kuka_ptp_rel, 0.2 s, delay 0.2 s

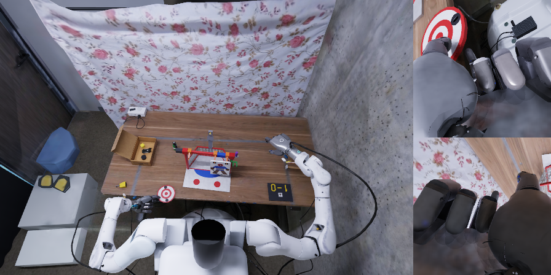R joints -71 -59 33 -107 -27 39 30, 518 -346 321, 41 13 -90, -86 -28 -43, 42, tips -43 -135 237, -42 -187 237, -13 -139 139, 5 -144 129, 24 -149 124. L joints 90 46 -22 -106 -46 64 -26, 299 319 3, 22 -96 -15, -16 12 -98, 28, tips -56 149 224, -55 184 225, -25 148 130, -6 152 122, 13 163 111. Camera -184 -19 1426, 56 3 -82, 3 -100 -1

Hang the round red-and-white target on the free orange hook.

R: GRIP(44.9)
L: PTP_REL {A1 0.67, A2 1.00, A3 0.45, A4 0.19, A5 -1.27, A6 -1.55, A7 0.57}
L: GRIP(0.0)
L: SET_thumb({thumb_x 4.9, thumb_y 8.3, thumb_z -4.3})
L: SET_index({index_x 4.4, index_y -11.1, index_z -4.0})
